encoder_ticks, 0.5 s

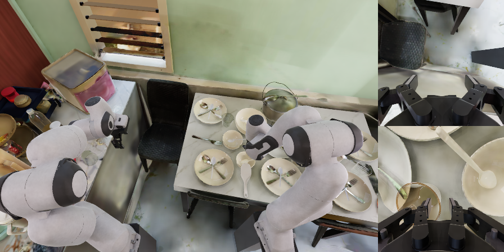R joints 13 8 -11 -152 -33 162 141, 429 -378 12, 9 -19 -98, -43 88 -21, 34. L joints -34 -9 35 -141 -4 133 55, 459 363 155, -1 -15 -99, -99 12 0, 85. Camera -172 43 1152, 57 -4 -82, -9 -100 -1
2193,2136,1920,315,1676,3889,3658,34,1658,1942,2442,438,2000,3564,2668,85

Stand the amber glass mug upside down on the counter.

2191,2141,1917,314,1667,3901,3665,0,1634,1954,2473,453,1853,3538,2768,85
